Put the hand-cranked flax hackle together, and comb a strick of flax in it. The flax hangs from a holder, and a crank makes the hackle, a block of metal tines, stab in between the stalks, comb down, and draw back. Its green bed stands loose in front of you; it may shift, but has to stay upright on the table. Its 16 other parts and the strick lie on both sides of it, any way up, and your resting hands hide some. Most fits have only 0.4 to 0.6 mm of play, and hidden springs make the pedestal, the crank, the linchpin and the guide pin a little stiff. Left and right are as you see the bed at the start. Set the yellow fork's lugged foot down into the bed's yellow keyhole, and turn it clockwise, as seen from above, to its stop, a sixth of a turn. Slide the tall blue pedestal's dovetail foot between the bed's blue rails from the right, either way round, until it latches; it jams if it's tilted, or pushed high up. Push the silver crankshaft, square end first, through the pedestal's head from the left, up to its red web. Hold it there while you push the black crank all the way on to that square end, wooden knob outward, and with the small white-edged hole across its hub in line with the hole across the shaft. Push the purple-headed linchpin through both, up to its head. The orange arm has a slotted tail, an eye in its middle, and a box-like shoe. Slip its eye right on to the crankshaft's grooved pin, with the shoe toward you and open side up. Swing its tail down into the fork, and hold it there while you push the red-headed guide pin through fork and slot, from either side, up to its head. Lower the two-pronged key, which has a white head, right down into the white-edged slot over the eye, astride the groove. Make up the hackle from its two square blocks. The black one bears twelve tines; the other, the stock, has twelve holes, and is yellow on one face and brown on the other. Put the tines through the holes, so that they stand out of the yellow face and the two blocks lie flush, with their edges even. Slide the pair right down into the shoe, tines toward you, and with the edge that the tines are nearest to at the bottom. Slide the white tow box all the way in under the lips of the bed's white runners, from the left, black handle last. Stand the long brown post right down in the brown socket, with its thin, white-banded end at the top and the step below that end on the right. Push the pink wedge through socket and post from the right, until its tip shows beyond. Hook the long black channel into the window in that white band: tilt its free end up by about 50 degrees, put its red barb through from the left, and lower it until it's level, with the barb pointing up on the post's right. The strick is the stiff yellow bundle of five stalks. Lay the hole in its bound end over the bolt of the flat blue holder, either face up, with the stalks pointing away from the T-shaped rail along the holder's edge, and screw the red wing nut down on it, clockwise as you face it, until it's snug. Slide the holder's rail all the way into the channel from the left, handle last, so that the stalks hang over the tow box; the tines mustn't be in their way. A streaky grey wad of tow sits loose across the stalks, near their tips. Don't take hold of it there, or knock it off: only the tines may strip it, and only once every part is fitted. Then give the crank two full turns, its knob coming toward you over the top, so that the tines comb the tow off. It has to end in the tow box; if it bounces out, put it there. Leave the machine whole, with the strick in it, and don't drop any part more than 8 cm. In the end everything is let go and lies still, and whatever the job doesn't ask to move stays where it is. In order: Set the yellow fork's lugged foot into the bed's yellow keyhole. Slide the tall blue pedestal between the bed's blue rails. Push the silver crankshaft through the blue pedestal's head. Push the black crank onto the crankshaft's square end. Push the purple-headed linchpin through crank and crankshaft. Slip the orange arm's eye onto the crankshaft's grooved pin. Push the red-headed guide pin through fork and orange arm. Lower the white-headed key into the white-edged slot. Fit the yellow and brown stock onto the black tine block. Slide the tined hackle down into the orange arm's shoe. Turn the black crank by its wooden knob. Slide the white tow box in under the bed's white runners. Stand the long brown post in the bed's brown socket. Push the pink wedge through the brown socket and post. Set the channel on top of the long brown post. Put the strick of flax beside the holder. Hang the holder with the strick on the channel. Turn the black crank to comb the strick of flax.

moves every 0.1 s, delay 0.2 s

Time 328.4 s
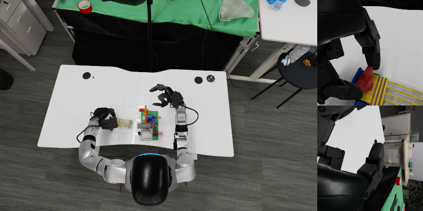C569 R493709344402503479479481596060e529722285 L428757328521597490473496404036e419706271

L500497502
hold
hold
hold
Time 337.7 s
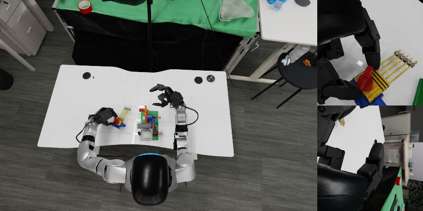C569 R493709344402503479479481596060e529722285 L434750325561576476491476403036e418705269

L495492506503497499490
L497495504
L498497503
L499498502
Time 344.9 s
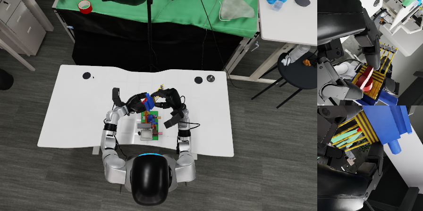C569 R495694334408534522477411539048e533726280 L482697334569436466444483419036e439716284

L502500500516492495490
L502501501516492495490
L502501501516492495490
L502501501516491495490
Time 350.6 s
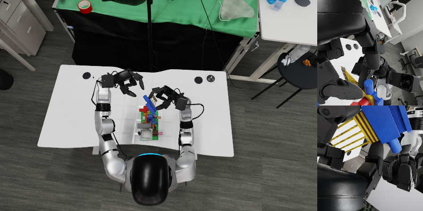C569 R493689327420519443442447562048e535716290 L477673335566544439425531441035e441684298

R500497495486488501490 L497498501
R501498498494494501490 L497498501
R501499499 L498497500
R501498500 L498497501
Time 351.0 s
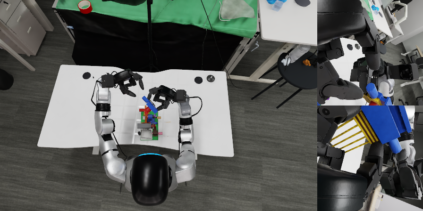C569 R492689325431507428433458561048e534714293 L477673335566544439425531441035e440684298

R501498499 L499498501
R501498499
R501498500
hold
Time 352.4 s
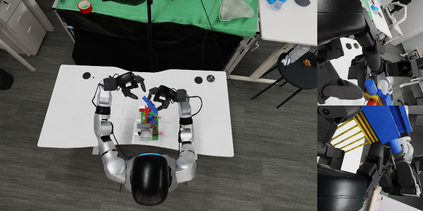C569 R493688325431506428432458560048e534713293 L480675332567543440426532441035e438689297

L506505494
L505505495
L504504496
L505504496
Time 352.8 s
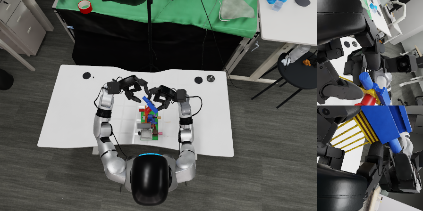C569 R493688325431507428432458560048e534713293 L483676329567544440426532441035e436691296

L504505496
L502504498499500500467
L500503499500500500467
L499502501500499500479
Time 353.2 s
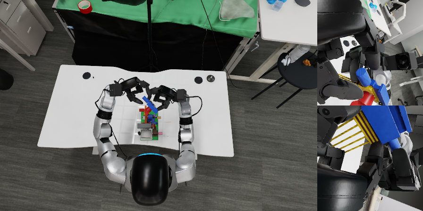C569 R493688325431507428432458560048e534713293 L485677328566544439425532442023e436693295

L499502501500499500489
L500501501500499500489
L500501501500499500489
hold
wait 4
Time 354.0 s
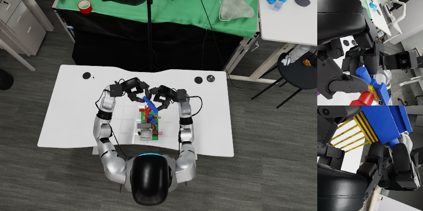C569 R493688325431507428432458560048e535713293 L485677328566544440426532441015e436693295

R499500500500500500521
R499500499500500500521
R499500499500500500518
R499500499500500500512
R500501500499500500508
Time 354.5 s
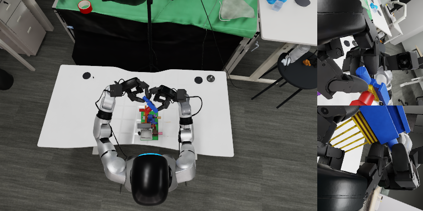C569 R493688325431507428433457560055e534713293 L485678328567544440426532441015e436693295

R500501500499500500506
R500501500499500500506
R500501500499500500505
R500501500500500500505
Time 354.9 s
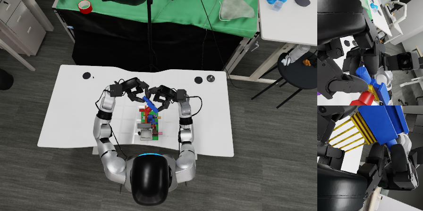C569 R493688325431506428433458561058e534713293 L485678328567544440426532441015e436693295

R504500503500500500505
R506500506500500500505
R508500508
R507498507
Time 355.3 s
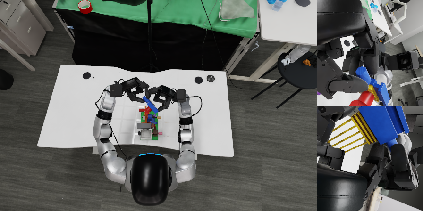C569 R493688326431506427432458561059e535713293 L485678328567544440426532441015e436693295

R507498506
R507498506
R507498507
R506498506
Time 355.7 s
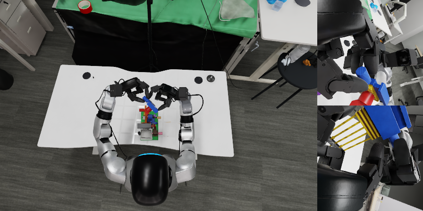C569 R495688328431506427432458561059e535711294 L485678328567544440426532441015e436693295

R504499504
R502499502
R501498501
R501498501
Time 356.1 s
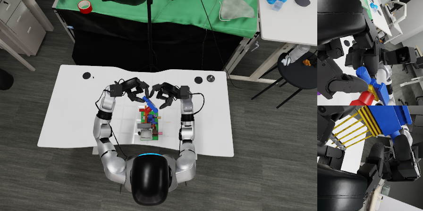C569 R496688329431505427433458561059e535710295 L485678328567544440426532441015e436693295

R501498501
hold
hold
hold
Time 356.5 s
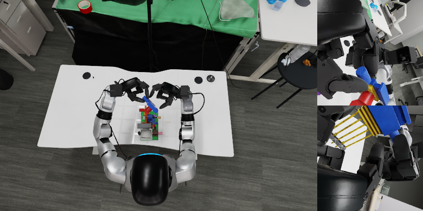C569 R497688329431506428433458561059e535710295 L485678328567544440426532441015e434694294

hold
L484505493496496498490
L468509485493491496490
L455511477491487495490
L454509472492486494490
L452508471492486493490
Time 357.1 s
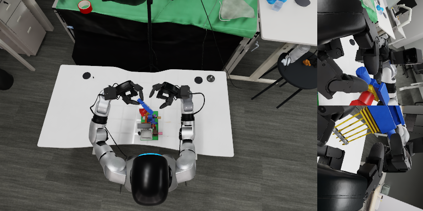C569 R497688329431506428433458561059e535709295 L474682324574537444434528431015e427697286

L451506472492486493490
L450508474493485493490
L450511475493484493490
L460524480493483493490
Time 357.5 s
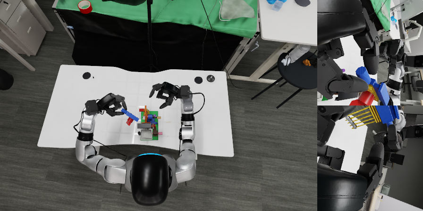C569 R497688329431506428433458561059e535709295 L456688315587524456451521415015e417702268

L469535487492482493490
L478547493492481494490
L482554496491481495490
L483559498490481496490
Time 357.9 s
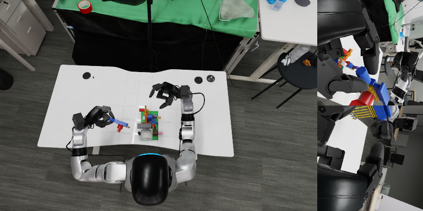C569 R497688329431506428433458561059e535709295 L444700309596509473472513405015e416707252

L484561497488481496490
L501552496489485498490
L518542495491488499490
L528524496495495501490
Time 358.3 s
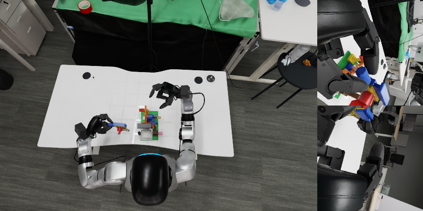C569 R497688329431506428433458561059e535709295 L439720308600499496496502400015e422715245

L530511496497499501490
L526505496
L522505494e509506493
L514505495
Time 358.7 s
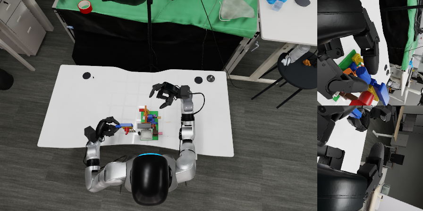C569 R497688329431506428433458561059e535709295 L448724309600498502502499400015e426719242

L507505495
L502504495
L501504495
L501504495
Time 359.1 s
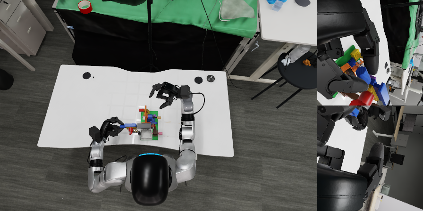C569 R497688329431506428433458561059e535709295 L452725309600498501501499400015e427720241

L501504495
L501502497
L501501498
hold
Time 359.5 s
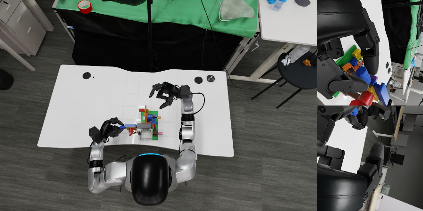C569 R497688329431506428433458561059e535709295 L452725308600498501501498400015e427720241

hold
hold
hold
L503500500
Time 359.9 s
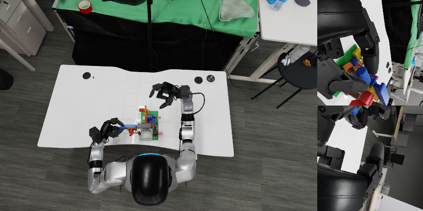C569 R497688329431506428433458561059e535709295 L452725307600499501501498400015e427720240

L506499501500501501490
L507499501
L508500500
L509500500
L508500500
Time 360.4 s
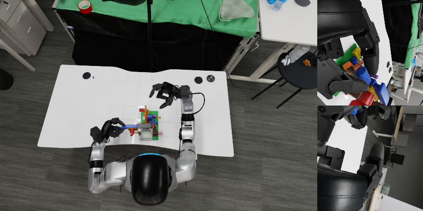C569 R497688329431506428433458561059e535709295 L454725308600500500500497400015e428720240

L508500500
L509500500
L509500500
L509500500
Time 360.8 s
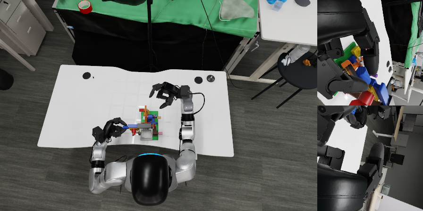C569 R497688329431506428433458561059e535709295 L456725308600499500500498400015e428720240

L509500500
L508500500
L509500500
L509500500
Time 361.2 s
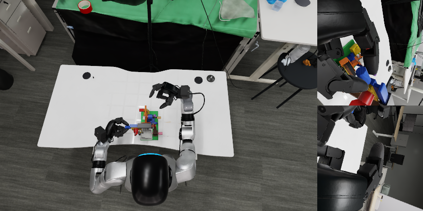C569 R497688329431506428433458561059e535709295 L459725308600499500500498400015e429721240

L509500500
L509500500
L510500500
L510500499
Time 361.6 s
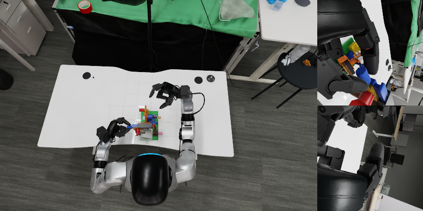C569 R497688329431506428433458561059e535709295 L461725308600499501501498400015e430722240

L510500499
L510500500
L509500500
L510500500
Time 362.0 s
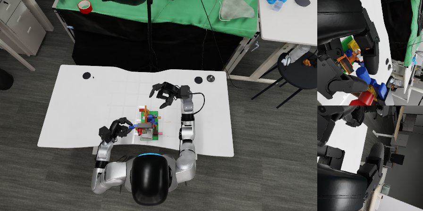C569 R497688329431506428433458561059e535709295 L464725308600499501501498400015e430722240

L510500499
L510500499
L510500499
L510500500
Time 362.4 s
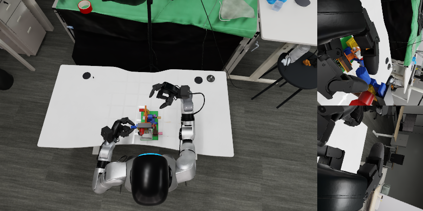C569 R497688329431506428433458561059e535709295 L466725308600500501501498400015e431723241

L510500500
L507500500
L505500499
L503500499
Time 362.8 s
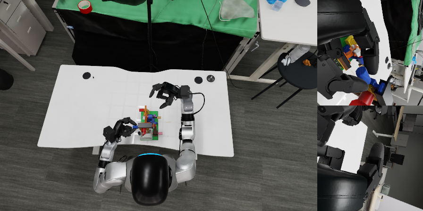C569 R497688329431506428433458561060e535709295 L469725308600500501501498400015e432723241

L503500499
L503500499
L503500499
L502500500
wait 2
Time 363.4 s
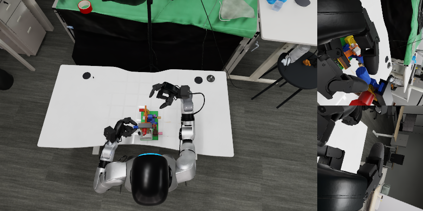C569 R497688329431506428433458561060e535709295 L469725308600499500500498400015e432723241

hold
L501501500499500500533
L501500500499500500533
L500500499500500500526
L499499500501499500518
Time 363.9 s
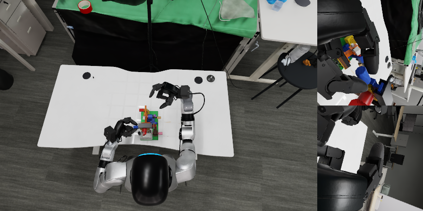C569 R497688329431506428433458561060e535709295 L470725308600499500500497400025e432723241

L499499500501499500512
L499500500500499500509
L499500500500500500507
L499500500500500500506
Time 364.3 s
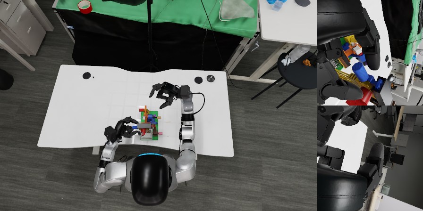C569 R497688329431506428433458561060e535709295 L470725308600499500500497400037e432724241

L499500500500500500506
L499500500500500500506
L495500500500500500505
L491501500500500500505
L489501501500500500505
L491500501499500500505
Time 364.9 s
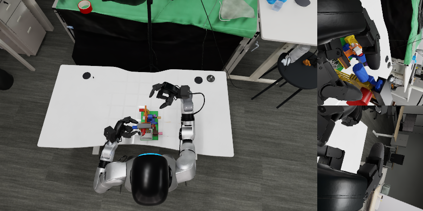C569 R497688329431506428433458561060e535709295 L468725308600500500500498400038e432723241

L492500500499500500505
L492500500499500499505
L491500500499500499505
L492500501500499499505
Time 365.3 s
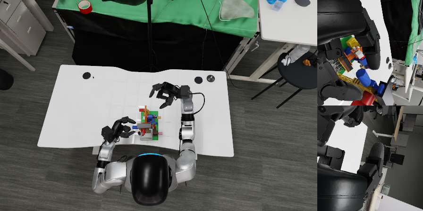C569 R497688329431506428433458561060e535709295 L466725308600501500500497400038e431722241

L494500501500499499505
L497500501500499499505
L498499500500500499505
L499499500500500499505
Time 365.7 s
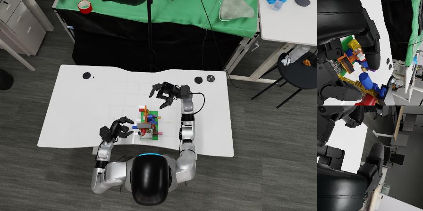C569 R497688329431506428433458561060e535709295 L464725308600501500500498400038e430722240

L499500500499500499505
L499500501499500499505
L499500501499500500505
L499500500500500500505
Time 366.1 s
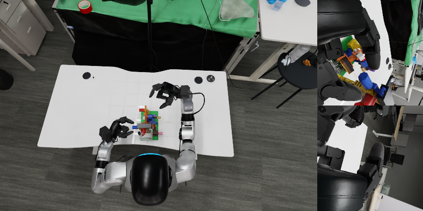C569 R497688329431506428433458561060e535709295 L464725308600500500500498400038e430722240

L500500500500500500505
hold
hold
L497501500504501501479
L494503501508503501479
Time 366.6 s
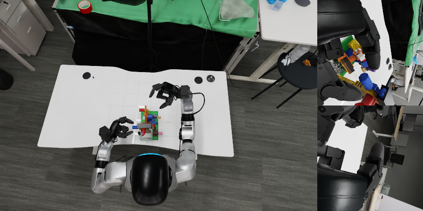C569 R497688329431506428433458561060e535709295 L463725308600500500500497400038e430722241

L492504501511503502486
L494503501508502502494
L495503500507502503479
L494503500508503503480
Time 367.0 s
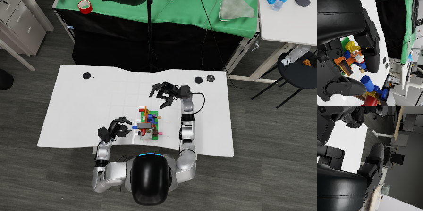C569 R497688329431506428433458561060e535709295 L461726308600500497497506400023e431723242

L494504500509503503488
L496503500506502502500
L498502500
hold
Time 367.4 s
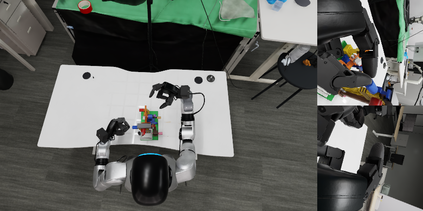C569 R497688329431506428433458561060e535709295 L460726308600502494494515401000e431723243

hold
hold
hold
L504500500
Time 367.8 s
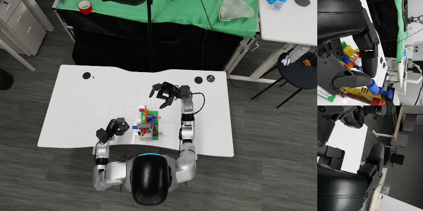C569 R497688329431506428433458561060e535709295 L459726308600503494493515401000e431724244

L507499500
L509499500
L510500499
L511501499
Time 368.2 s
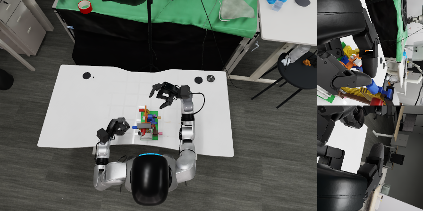C569 R497688329431506428433458561060e535709295 L461726308600504494493516402000e432724244

L511500499
L511501499
L511501499
L508501498
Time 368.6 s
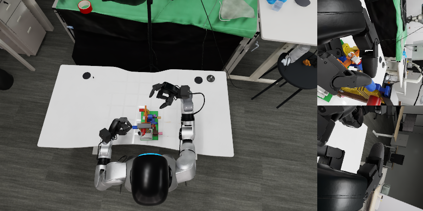C569 R497688329431506428433458561060e535709295 L464726308600504494493517402000e433724243

L505501498
L496502498
L488502498
L488502498
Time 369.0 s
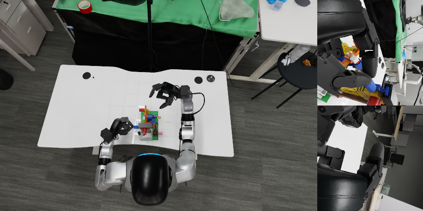C569 R497688329431506428433458561060e535709295 L465726308600504495494517402000e433724243

L487500500
L488499500
L487500500
L489499500
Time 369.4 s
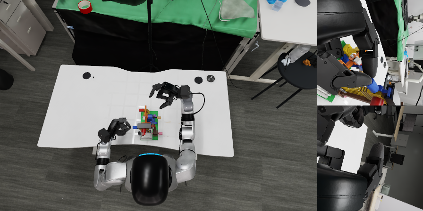C569 R497688329431506428433458561060e535709295 L460727308600505493493515401000e432724243

L490499500
L491499500
L491499500
L491499500
